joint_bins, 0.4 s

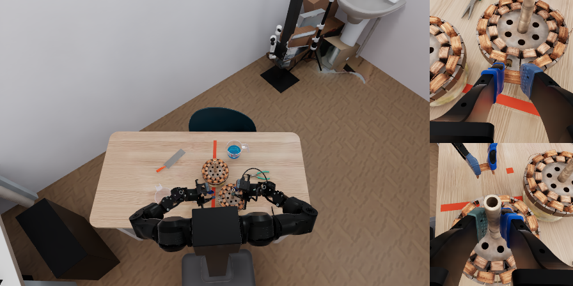R joints 30 68 -63 96 32 35 12, 225 -93 171, 20 79 -58, 97 -24 1, 14. L joints -32 -44 69 87 -29 -31 -2, 229 11 135, 16 -83 -54, -98 -19 0, 18. Camera -161 -8 1370, 48 -1 -88, -6 -100 -2

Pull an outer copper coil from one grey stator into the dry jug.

141 130 112 127 131 126 131 0 143 94 120 132 120 139 111 0
